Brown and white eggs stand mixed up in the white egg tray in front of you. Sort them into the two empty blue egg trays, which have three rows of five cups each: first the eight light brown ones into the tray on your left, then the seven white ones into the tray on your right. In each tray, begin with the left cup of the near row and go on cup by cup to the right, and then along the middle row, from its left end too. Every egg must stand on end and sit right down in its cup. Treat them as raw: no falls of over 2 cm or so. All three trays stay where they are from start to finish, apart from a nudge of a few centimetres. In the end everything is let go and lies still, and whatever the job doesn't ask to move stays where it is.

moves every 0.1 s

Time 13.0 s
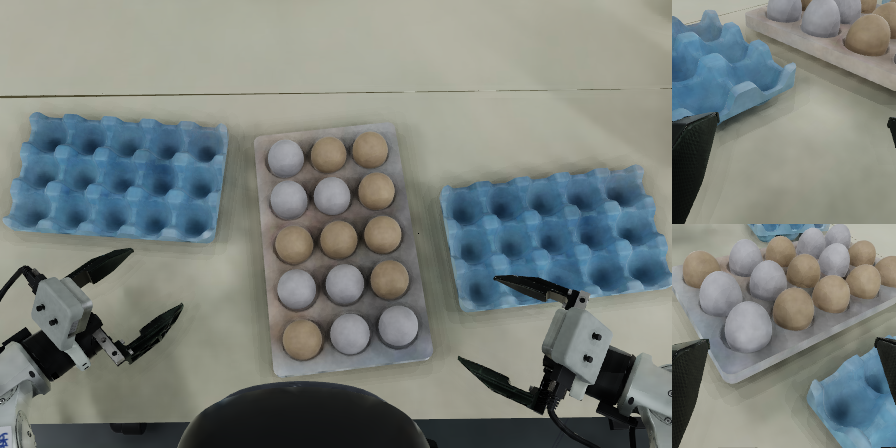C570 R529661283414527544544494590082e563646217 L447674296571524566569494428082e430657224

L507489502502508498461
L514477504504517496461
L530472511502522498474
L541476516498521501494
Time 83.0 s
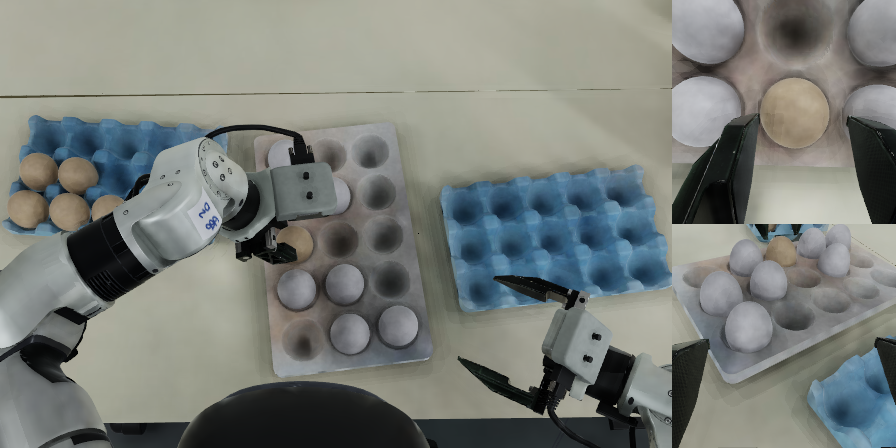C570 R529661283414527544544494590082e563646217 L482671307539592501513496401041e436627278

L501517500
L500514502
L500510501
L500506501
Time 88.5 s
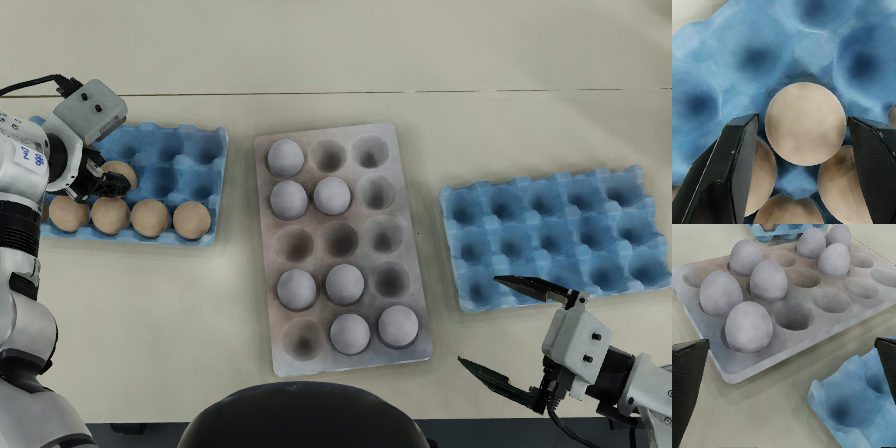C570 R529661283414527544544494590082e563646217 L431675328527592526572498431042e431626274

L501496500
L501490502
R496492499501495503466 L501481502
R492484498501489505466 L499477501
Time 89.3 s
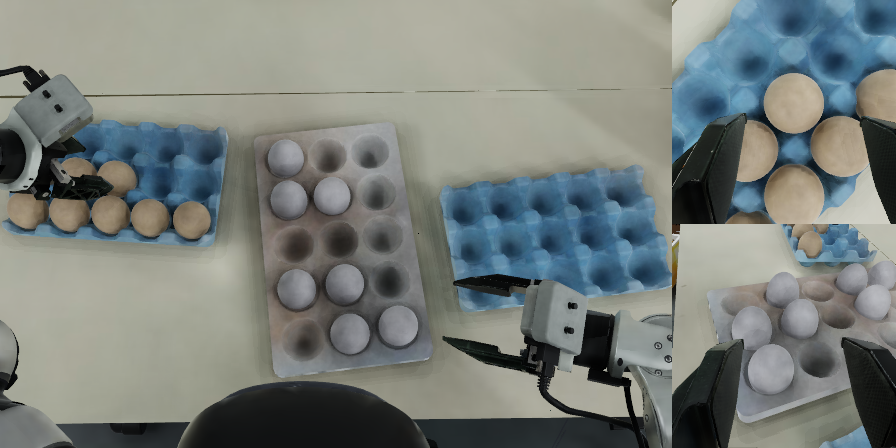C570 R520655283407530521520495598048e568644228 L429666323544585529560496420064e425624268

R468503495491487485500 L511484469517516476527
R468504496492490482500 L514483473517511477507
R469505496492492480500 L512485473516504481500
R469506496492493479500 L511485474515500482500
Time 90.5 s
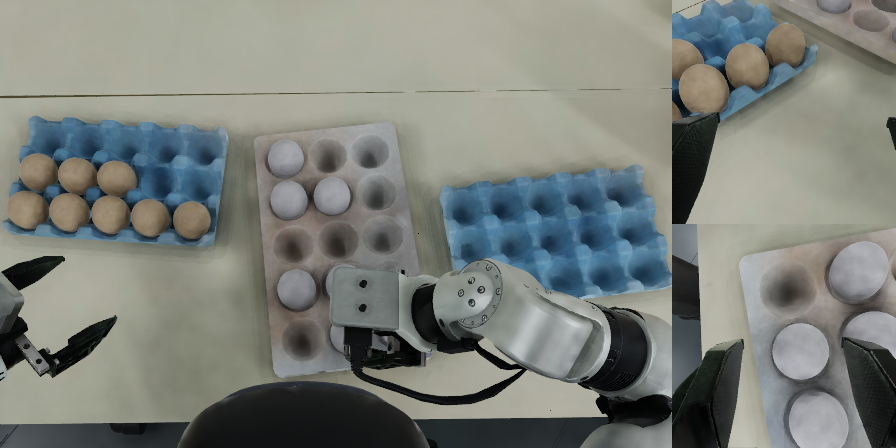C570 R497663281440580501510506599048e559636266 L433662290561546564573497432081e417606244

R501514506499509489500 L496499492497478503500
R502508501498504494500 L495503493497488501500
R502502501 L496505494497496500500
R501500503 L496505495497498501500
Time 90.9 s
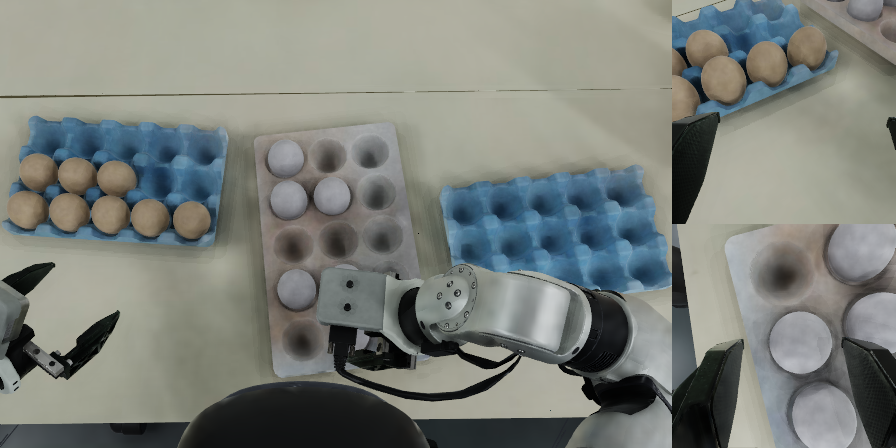C570 R498667281446584502515508599048e556635269 L433661290552547572582497443081e419602247

R500498504 L496505495497499501500
R499498504 L496505495497499501500
R499498504 L497504496
R499499503 L497503498
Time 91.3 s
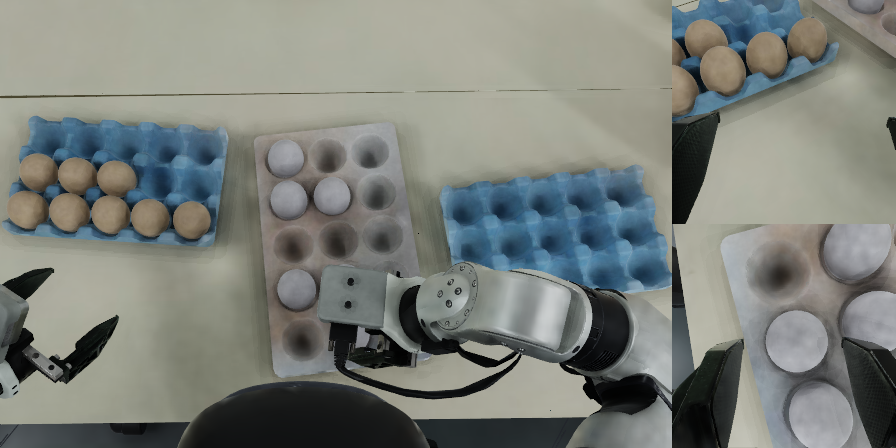C570 R498667282446584502515507599048e556635269 L433662289551548571583496444081e419602247

R499499502 L498501499
hold
hold
hold
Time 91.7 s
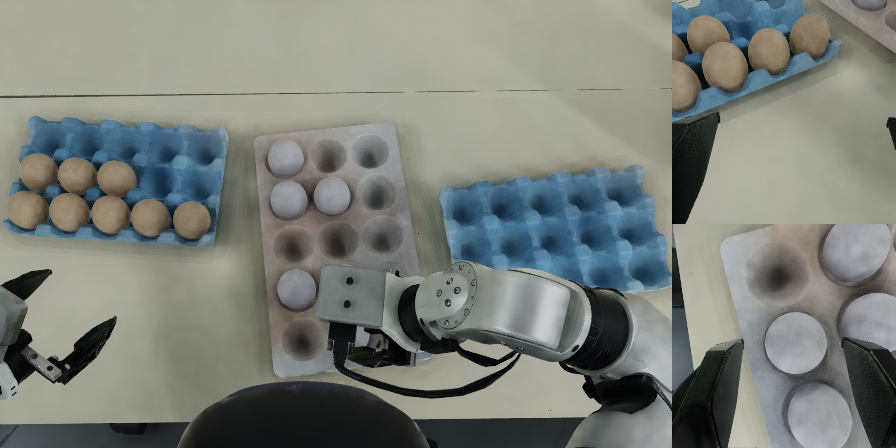C570 R497666282446584502515507599048e556635269 L432662288550549571583497444081e419601247

hold
R501505501
R501510501
R501518500
R500522499
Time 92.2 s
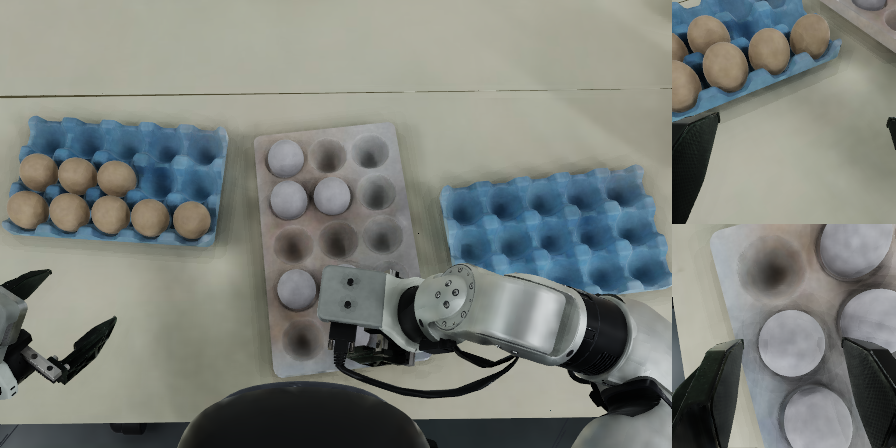C570 R498670283446584503516507599048e557635268 L432662288550549571583497444081e419601247

R500520500e507497495
R499516501e505495498
R499510500
R497505499
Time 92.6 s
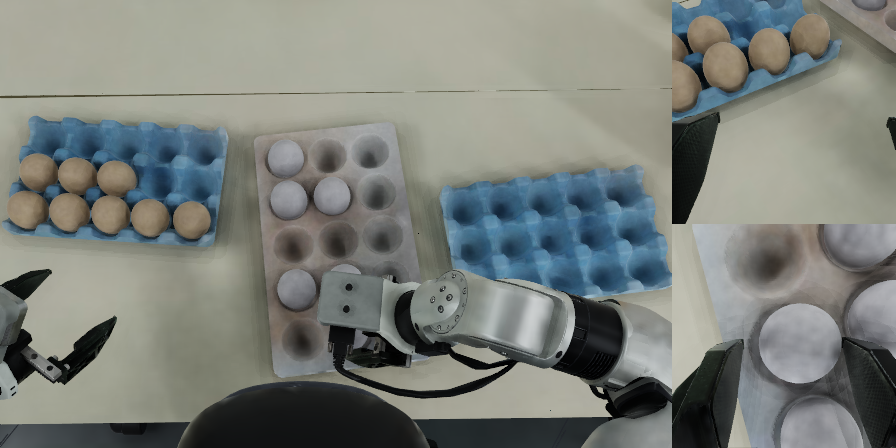C570 R498675283446584503516507599048e559635267 L432662288550549571583497444081e419601247

R500502500
hold
R500500500500500500479
R500500499500500500479
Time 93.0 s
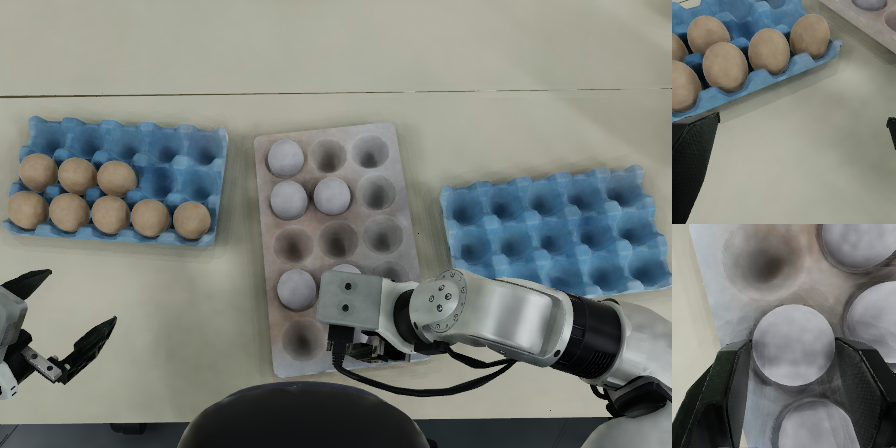C570 R497675283446584503516507599039e559634267 L432662288550549571583497444081e419601247

R500500499500500500488
R500500499500500500488
R500500499500500500488
hold
hold
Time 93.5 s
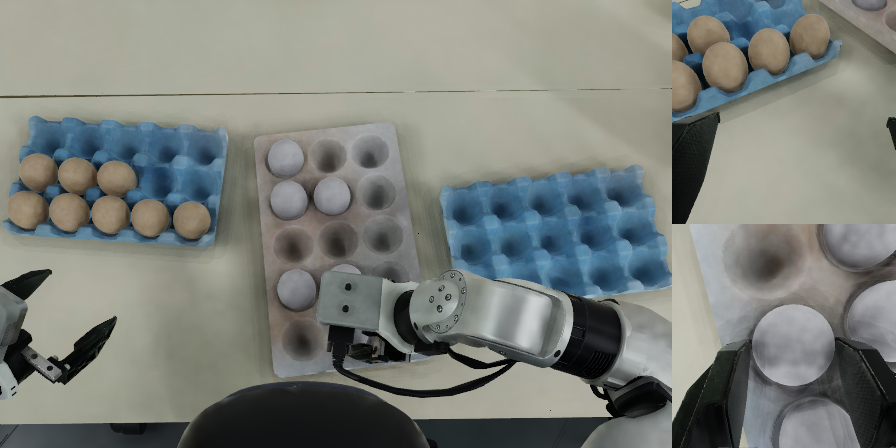C570 R497675283446584503516506599039e559634267 L432662288550549571583497444081e419601247

R499493502
R497486505
R496474505e496480512
R497466504e496473513
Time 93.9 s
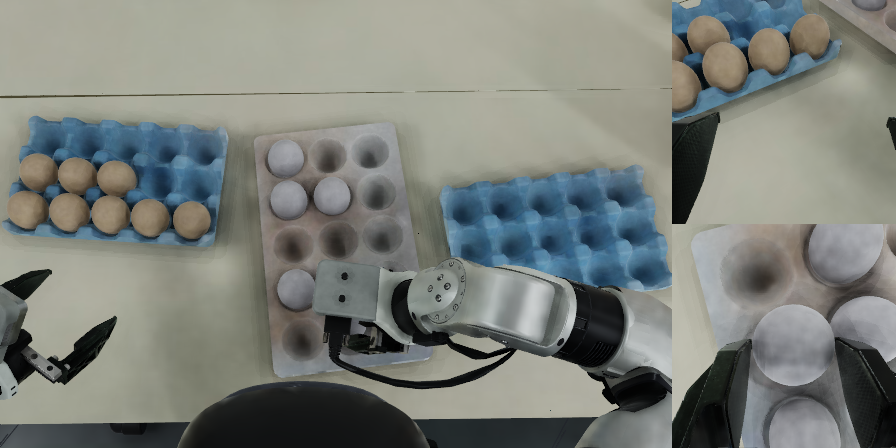C570 R497669285446584504515505599039e558630269 L432662288550549571583497444081e419601247

R507461501498496500490
R515461500497493500490
R534469507499497500490
R544476513501503502490
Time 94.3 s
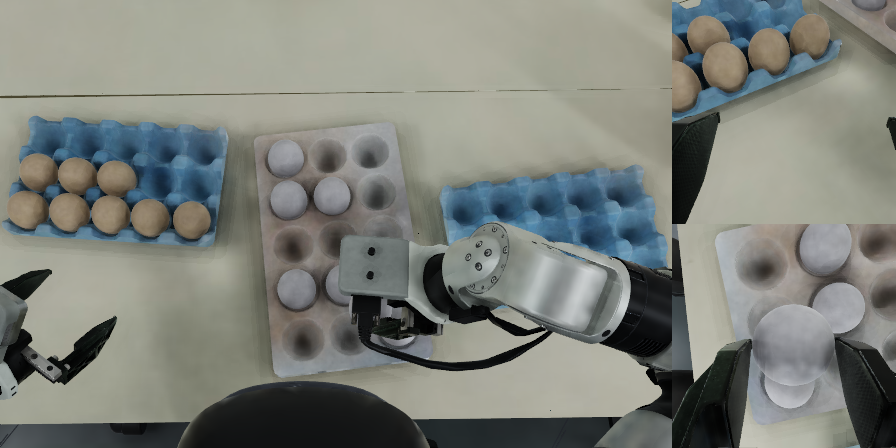C570 R505657286447585501513507599039e563619267 L432662288550549571583497444081e419601247

R553487517501510501490
R551492518501514502490
R551497520502517502490
R552500521503518502490
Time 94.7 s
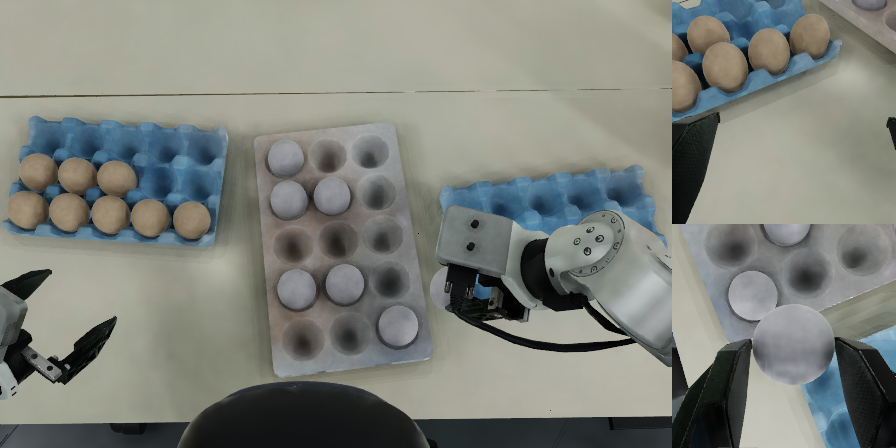C570 R524657291448585509531509595039e572613252 L432662288550549571583497444081e419601247

R539510518503517501490
R526519516503516501490
R512521513503517501490
R507520511502518501490
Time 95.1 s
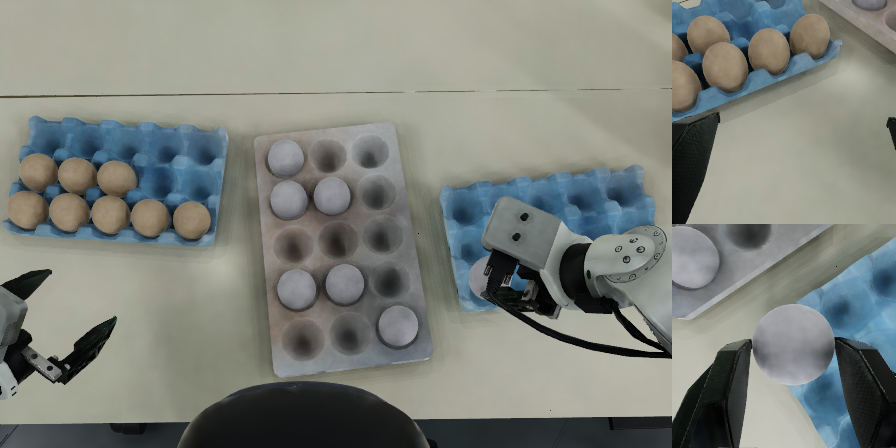C570 R533663295451585521549506587039e573612247 L432662288550549571583497444081e419601247

R502511507501512501490
R502505503500507500490
R503500501
hold
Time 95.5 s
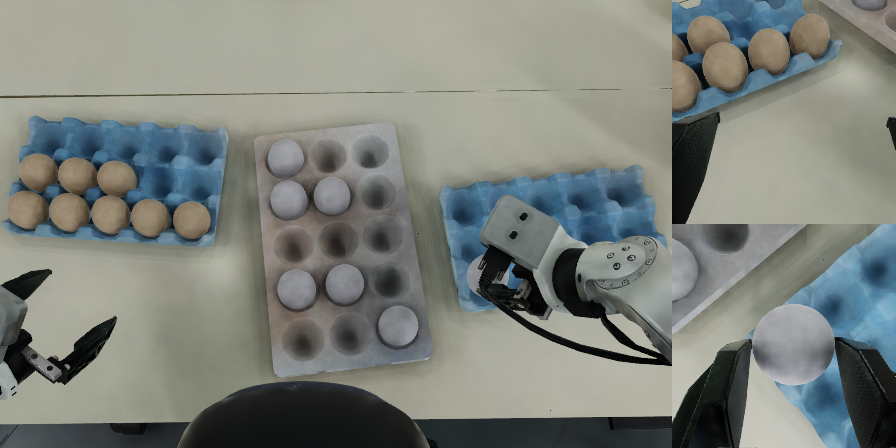C570 R533666296453584525555506583039e573614248 L432662288550549571583497444081e419601247

R502499501
R502499502
R502499501
hold
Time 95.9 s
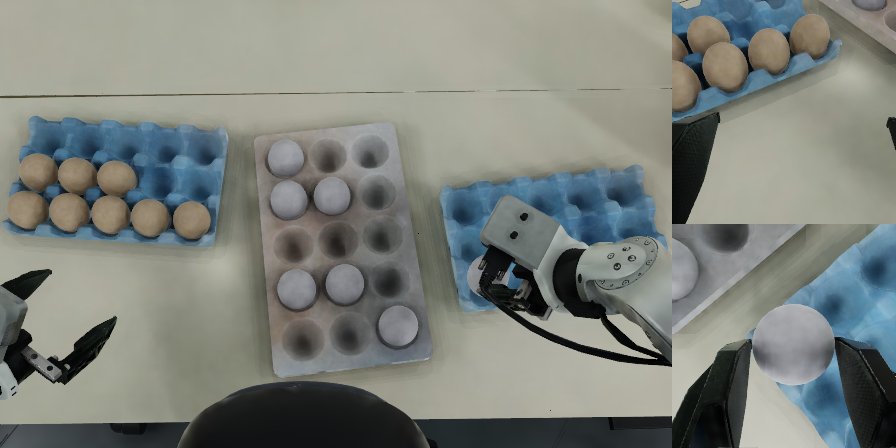C570 R533665296453584525556506583039e573613248 L432662288550549571583497444081e419601247

hold
hold
hold
R501506499
R502512497
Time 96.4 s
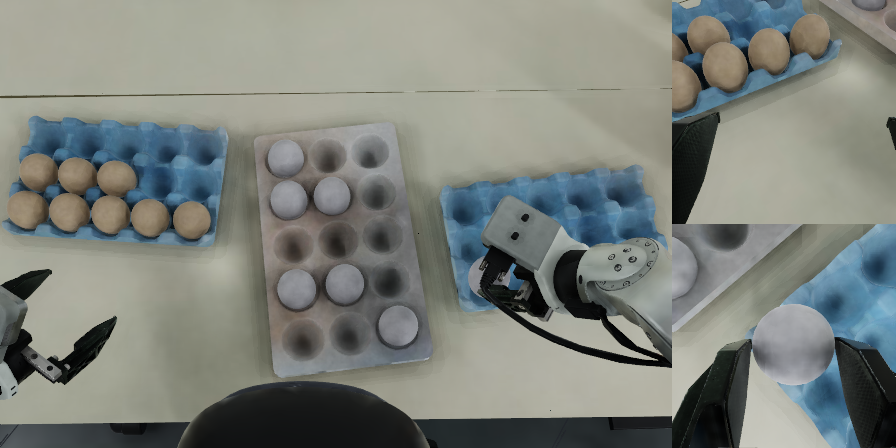C570 R533666296453584525556507582039e573614247 L432662288550549571583497444081e419601247

R501518498
R500521500
R500519502
R501516503
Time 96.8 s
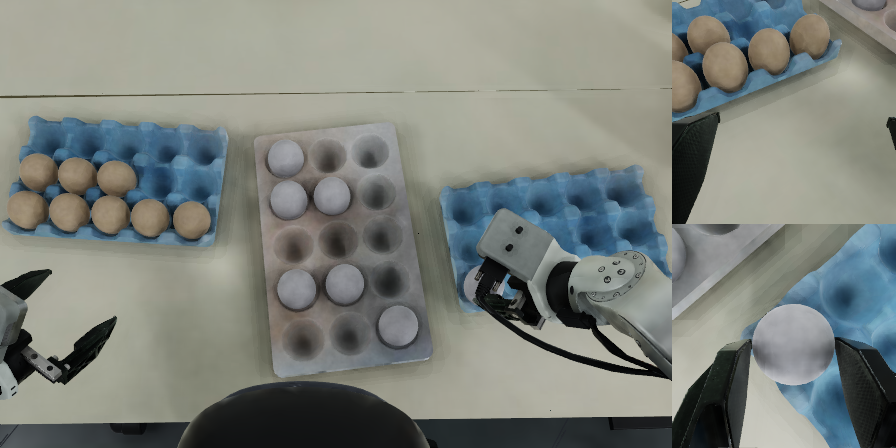C570 R533672295452584525556507582039e574617247 L432662288550549571583497444081e419601247

R501510502
R500507502
R501503501500499500514
R500502500500499500508
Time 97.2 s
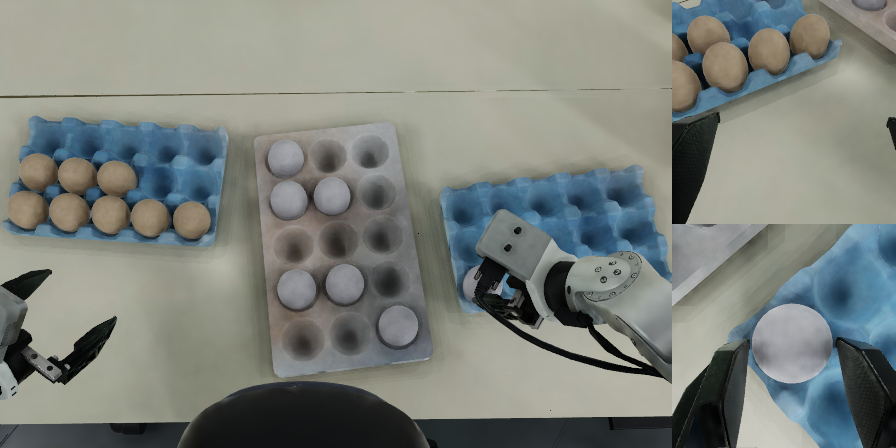C570 R534674297452584526557506582045e573618248 L432662288550549571583497444081e419601247

R500501500500499500505
R500502499
hold
hold
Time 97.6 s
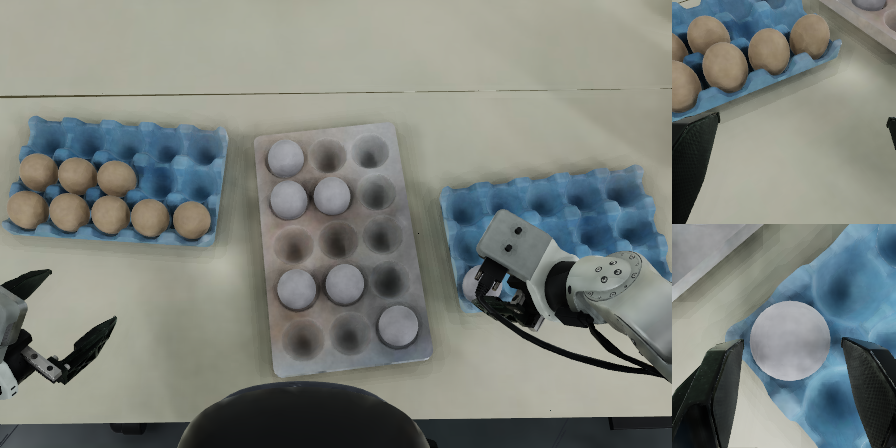C570 R534675296453584526556506582047e573618248 L432662288550549571583497444081e419601247

hold
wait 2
R500492502
R501485504
R501477503
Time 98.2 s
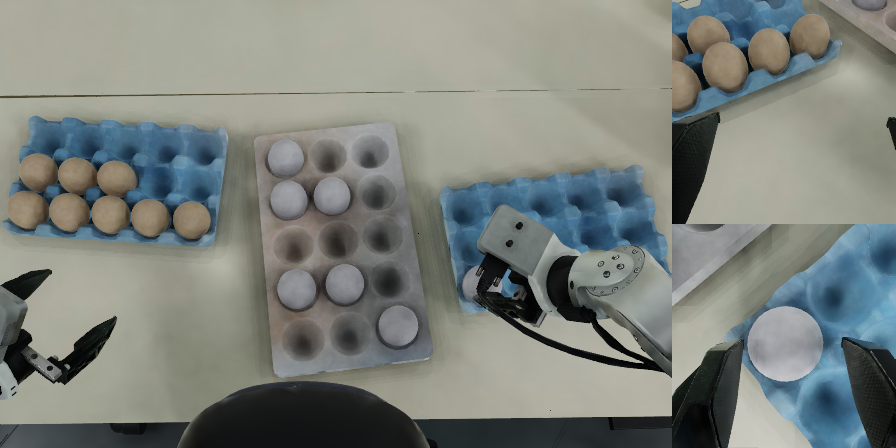C570 R534672297453584526556506583047e573617248 L432662288550549571583497444081e419601247

R501472501
R494477495500497500500
R486483490500493501500
R470493482500483503500
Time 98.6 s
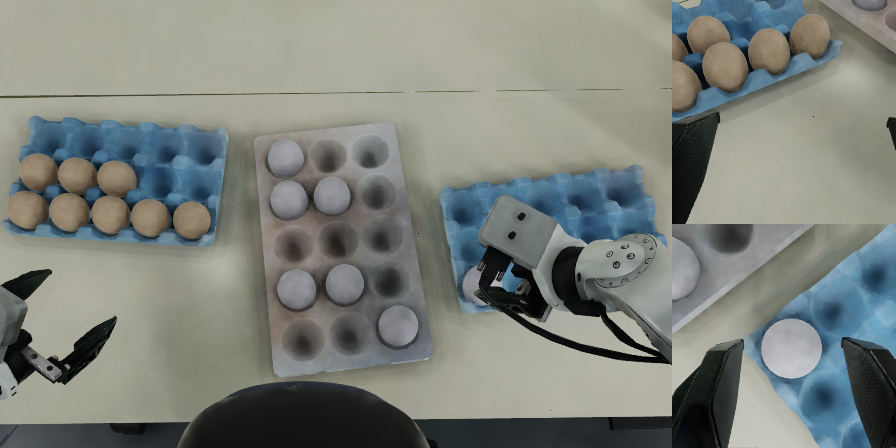C570 R531665296451584523551506586047e573614248 L432662288550549571583497444081e419601247

R458498477501475503500
R450503474502469504500
R450507474502468503500
R464508481501475502500
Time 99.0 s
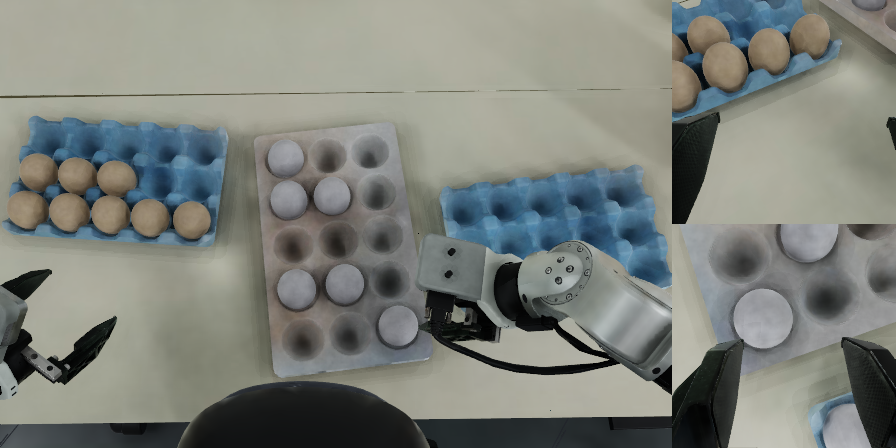C570 R515665287440580506518506598047e572619253 L432662288550549571583497444081e419601247

R476507487500483501500
R491505494500492500500
R496502497500497500500
hold
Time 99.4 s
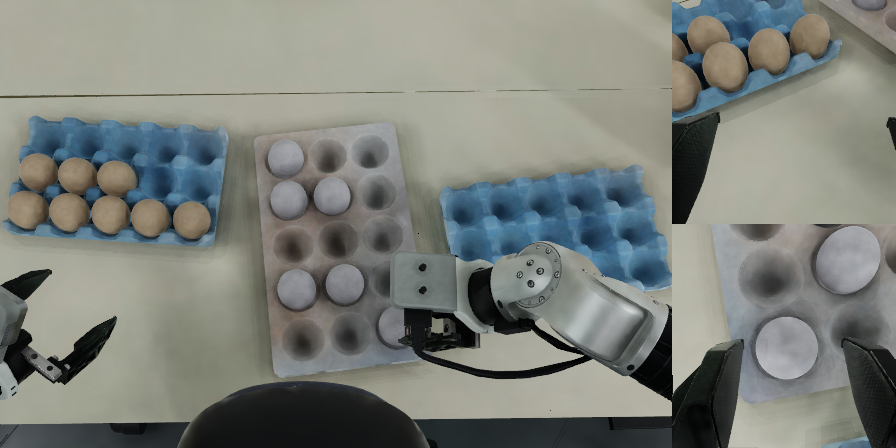C570 R511667285440580500508506600047e570622256 L432662288550549571583497444081e419601247

hold
hold
R499505497
R499510495
R499517496
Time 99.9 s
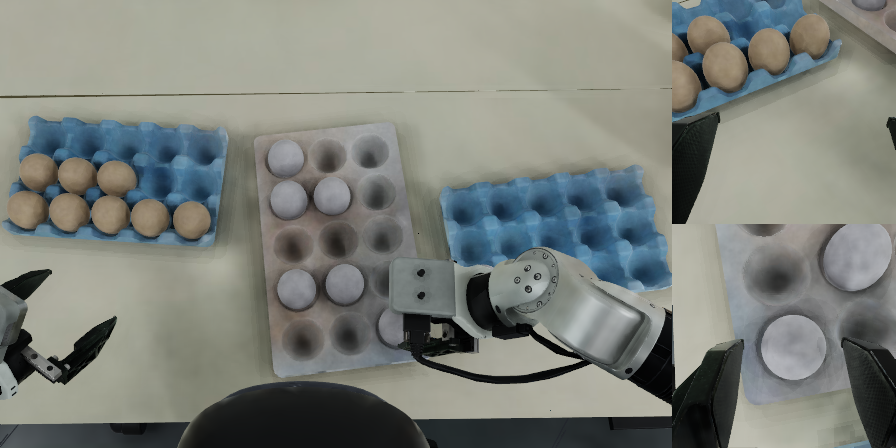C570 R511668284440580499508507599047e570622256 L432662288550549571583497444081e419601247

R499520499
R499518501
R501515503
R500509502
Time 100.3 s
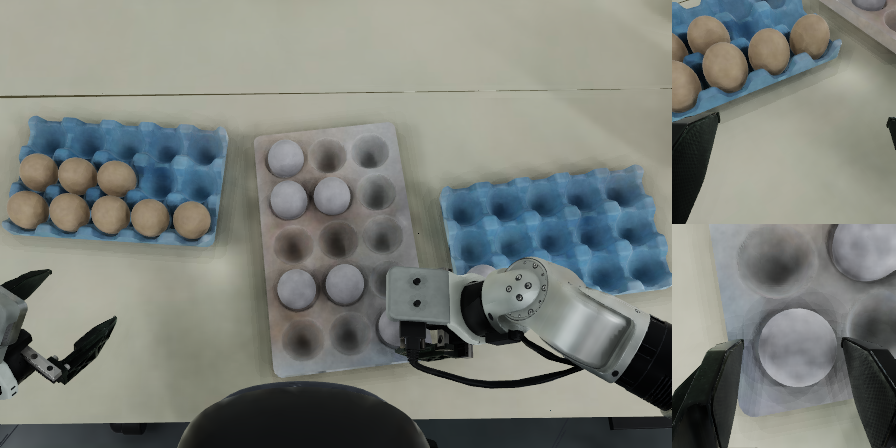C570 R510674284440580499507507599047e570625256 L432662288550549571583497444081e419601247

R500505502
R500502501
hold
R499501500500499500479
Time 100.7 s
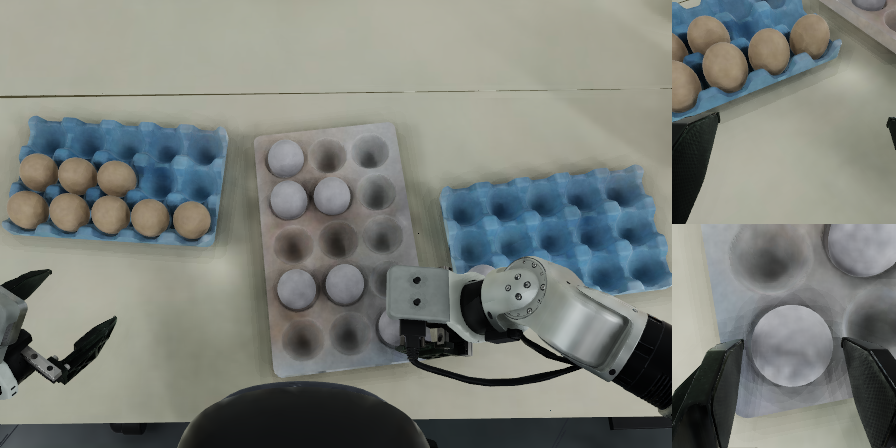C570 R511675285440580500508506599047e570626256 L432662288550549571583497444081e419601247

R499501499500499500479
R499501500500500500488
R500500500500500500488
R500500499500500500488
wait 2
R500493502
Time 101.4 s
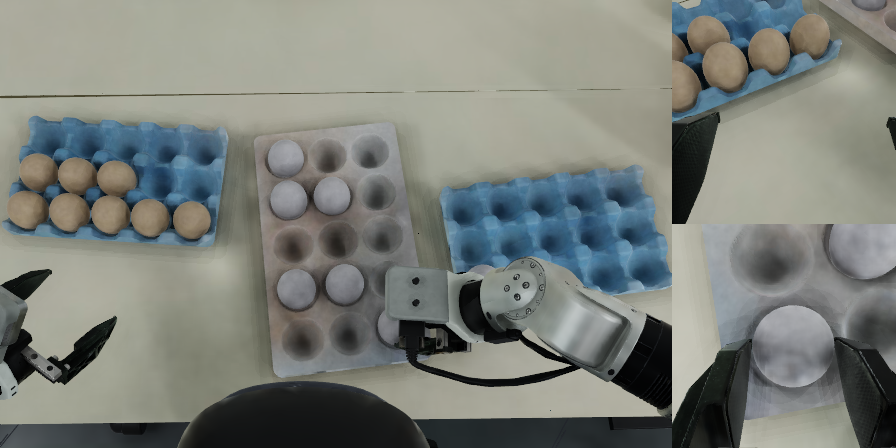C570 R510675285440580499507506600039e570626256 L432662288550549571583497444081e419601247

R500486504
R500473507
R499464506
R506458504500496501490
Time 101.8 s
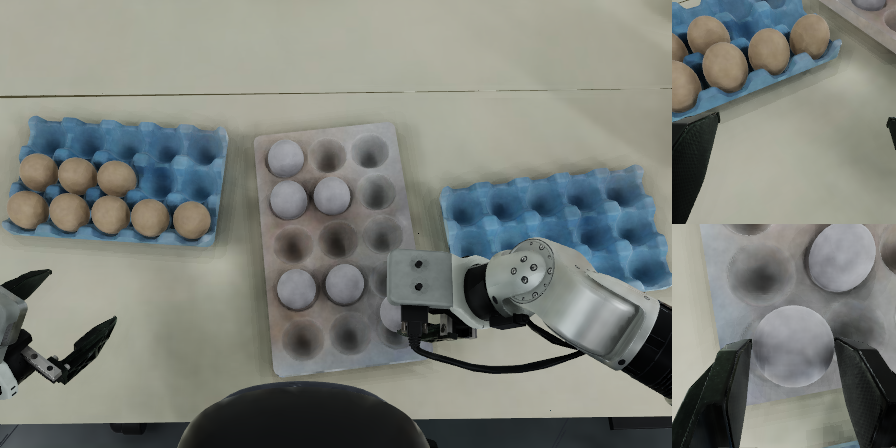C570 R511668287441581500507505600039e569623258 L432662288550549571583497444081e419601247

R512457502499492501490
R530465507500497501490
R542473513501503501490
R552485518501511501490
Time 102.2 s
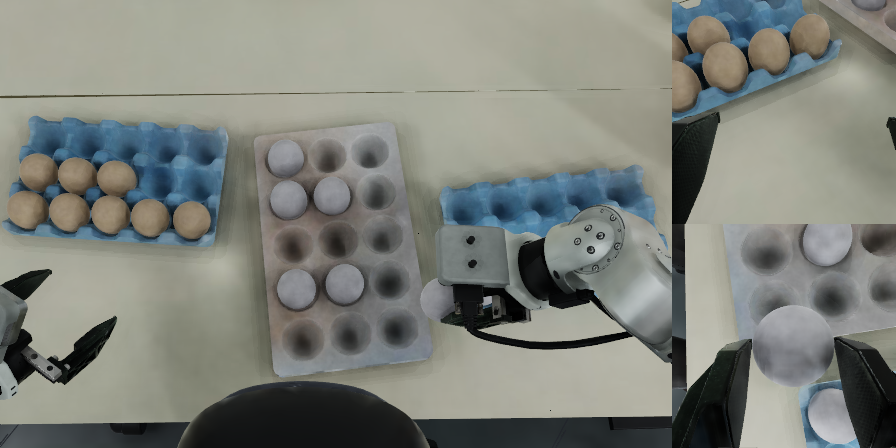C570 R522657288441581497506508599039e572614252 L432662288550549571583497444081e419601247

R551490522503515502490
R552496523503518501490
R553498523503519501490
R539507519503518502490
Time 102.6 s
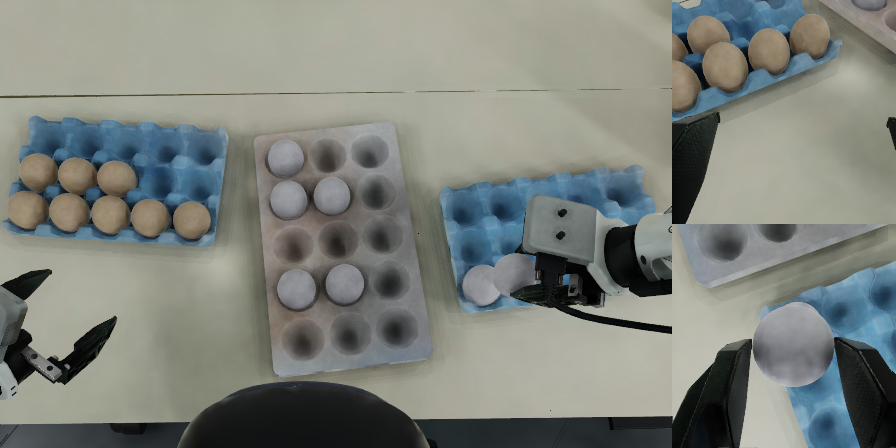C570 R538657293442581508523508597039e573611246 L432662288550549571583497444081e419601247

R529517514503518501490
R515520510502518501490
R508517510502519500490e502505496
R504508507502513500490
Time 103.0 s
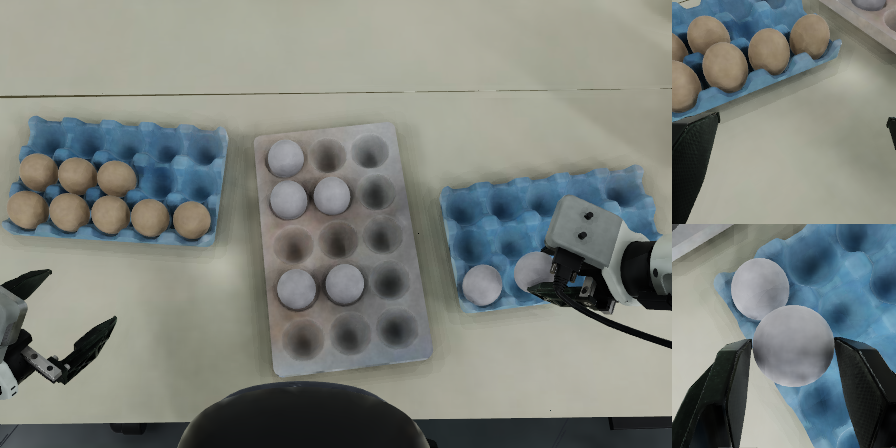C570 R545665297445581521544507590039e574612244 L432662288550549571583497444081e419601247

R501500505502506500490
R500493506503501500490
R502495505
R502495504
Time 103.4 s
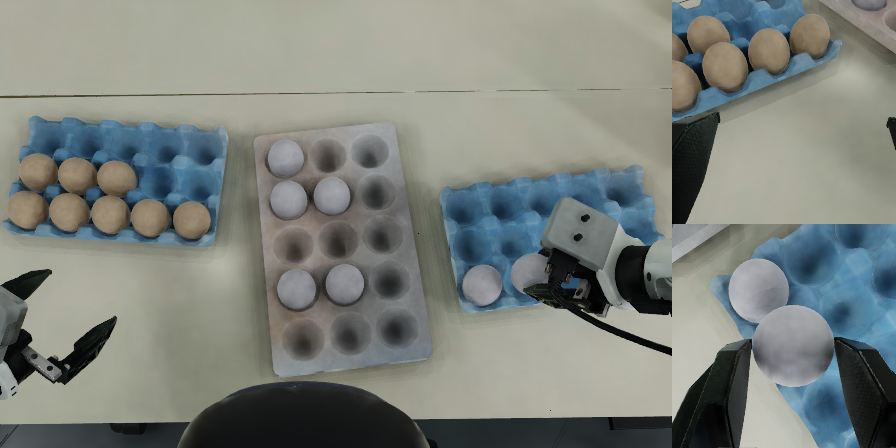C570 R545666297445580523547507588039e574612244 L432662288550549571583497444081e419601247

R502495505
R502496503
R501498502
hold
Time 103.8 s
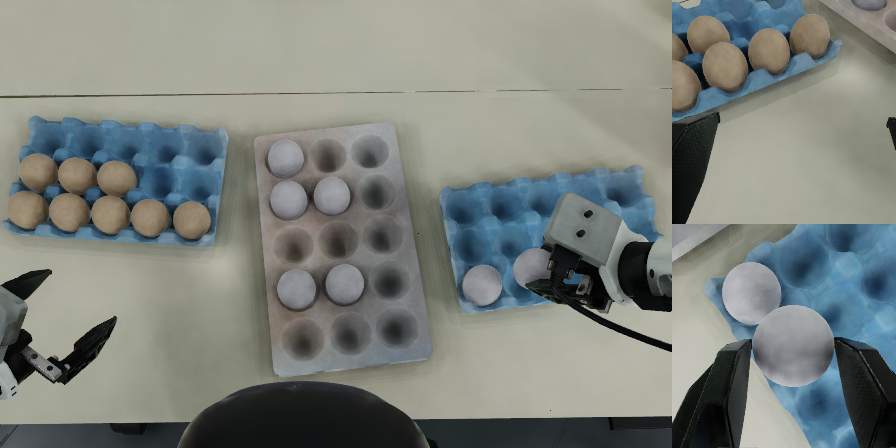C570 R545665298446580524548506588039e574612244 L432662288550549571583497444081e419601247

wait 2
R500506498
R500512497
R500519497
R500524499
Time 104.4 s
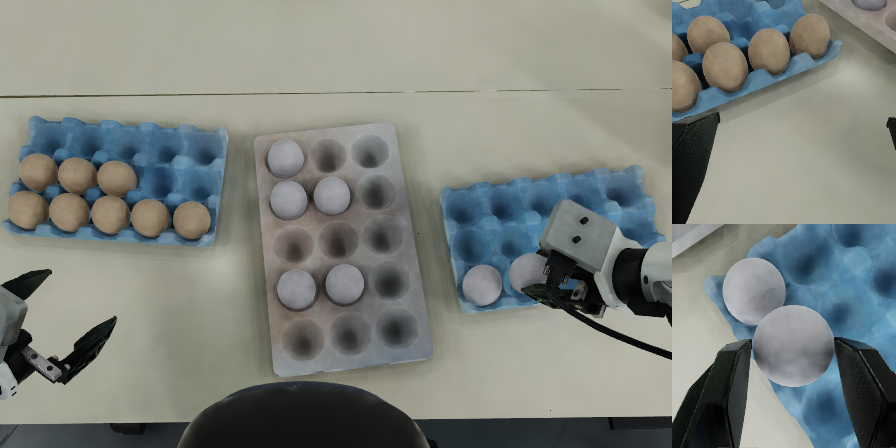C570 R545669297445580524548507587039e574614244 L432662288550549571583497444081e419601247

R502522500
R502519500
R503512499
R501508499
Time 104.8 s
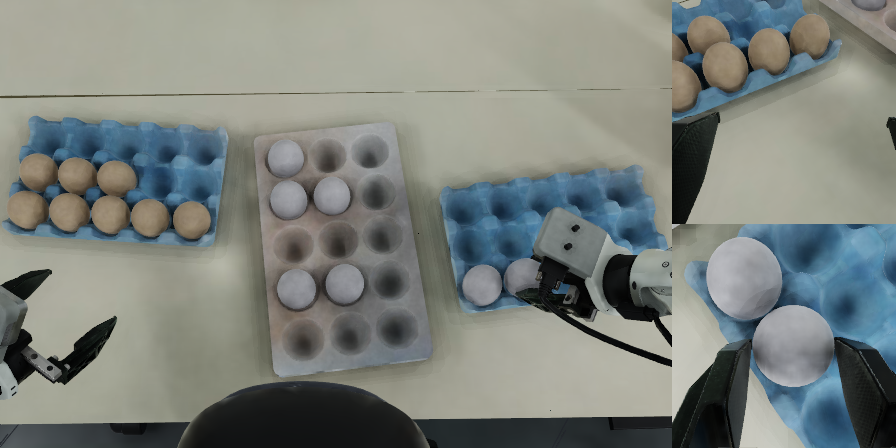C570 R545674298445580525548507587039e574617245 L432662288550549571583497444081e419601247

R502505499500500499514
R500504499500500500508
R500503499500500500505
R500503498
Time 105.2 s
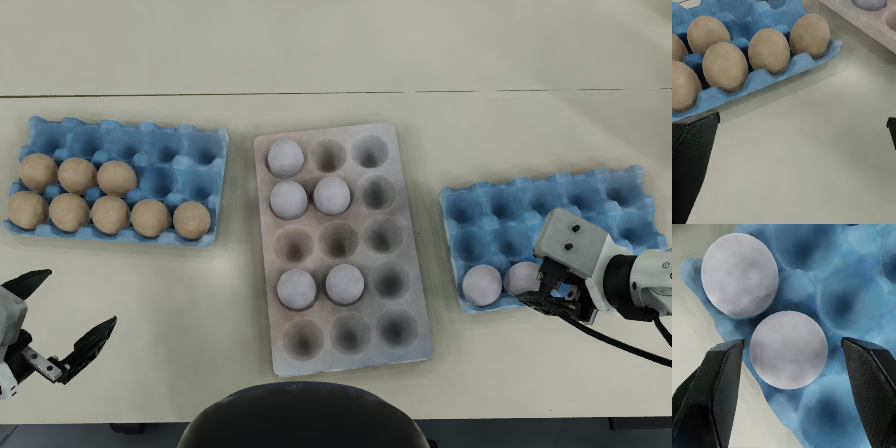C570 R545674298445580525549506587047e574618245 L432662288550549571583497444081e419601247

R500503498
R500502498
R500502499
hold
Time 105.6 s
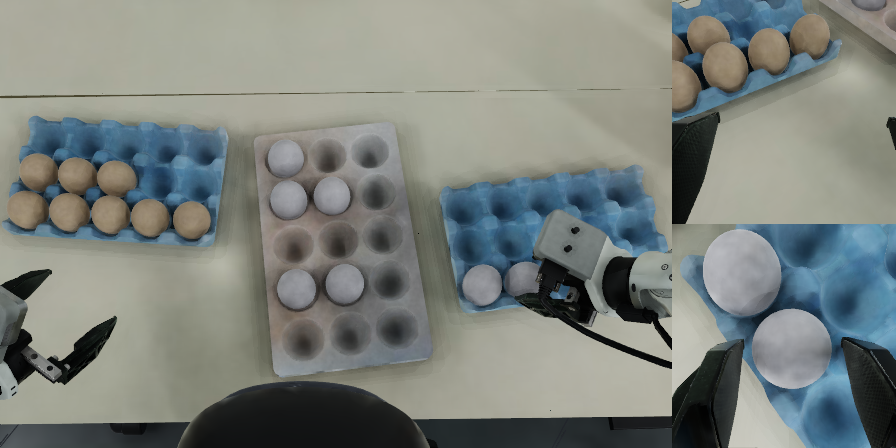C570 R545675297445580525548506587047e574618245 L432662288550549571583497444081e419601247

hold
R501493501
R502485502
R501476502
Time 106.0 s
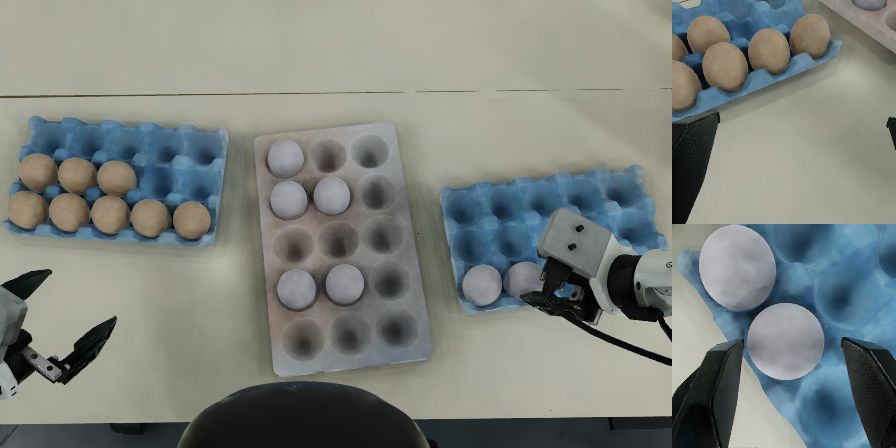C570 R547673298447581525549505587047e574616244 L432662288550549571583497444081e419601247

R499470502
R488474500501499504500
R478480499503498508500
R453488498504495509500
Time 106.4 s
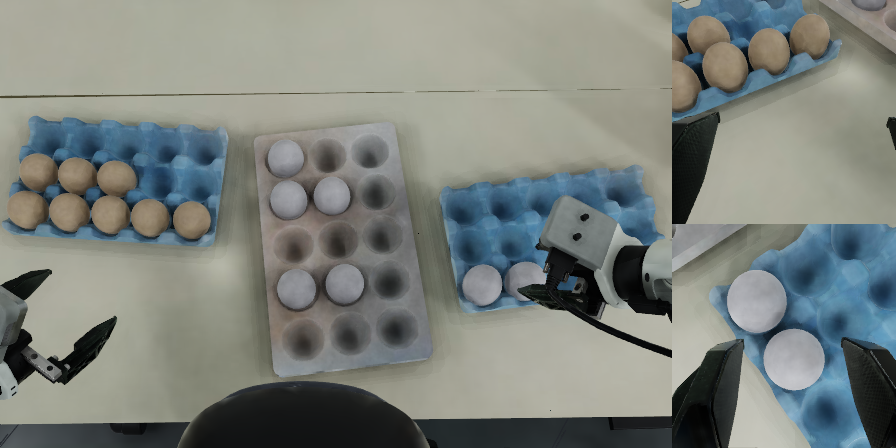C570 R542665298442578525547506588047e574613244 L432662288550549571583497444081e419601247

R436491498504492508500
R423495496502491505500
R424499494500491502500
R426504491498492499500
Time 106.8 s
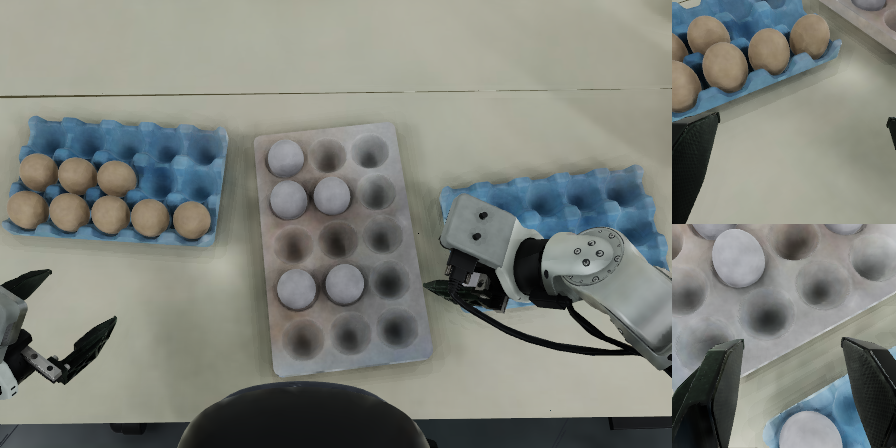C570 R519662298434572523537504593047e573619251 L432662288550549571583497444081e419601247

R429509490497492497500
R431512490496492494500
R432514491496492492500e442526550
R451513495496495489500e446514539
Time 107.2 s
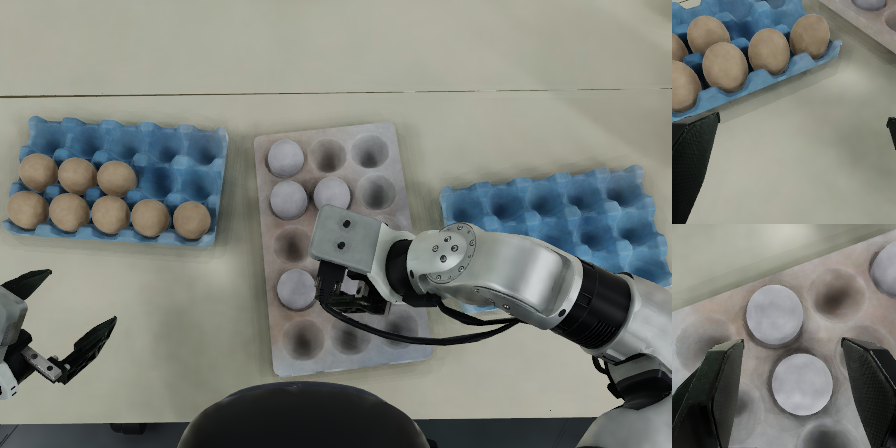C570 R488665295434574512525506597047e557630271 L432662288550549571583497444081e419601247

R470511499497497487500
R491506502498499490500
R497503499498499495500
hold
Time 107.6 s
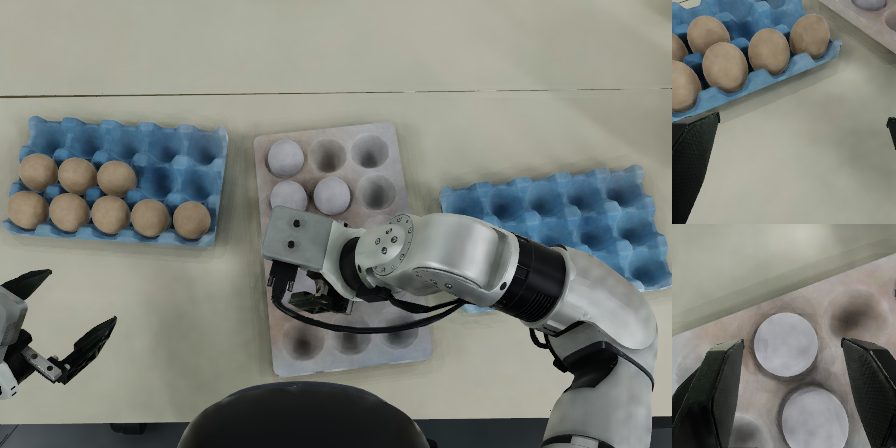C570 R484668296441580509525507597047e547631277 L432662288550549571583497444081e419601247

R499498499
R498498499
R498497499
R498498499
R498498499
